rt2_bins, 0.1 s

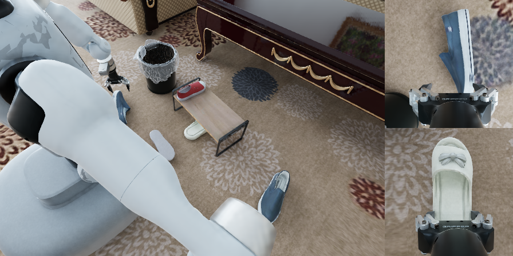R 132 -514 47, 0 28 -96, 100 -5 -1, 80. L 305 417 102, 7 -4 -100, -78 62 -7, 99. Camera 11 -527 1003, 39 42 -82, 74 -68 1

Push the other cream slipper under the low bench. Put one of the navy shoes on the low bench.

0 128 128 128 128 128 128 153 128 128 128 128 128 128 1
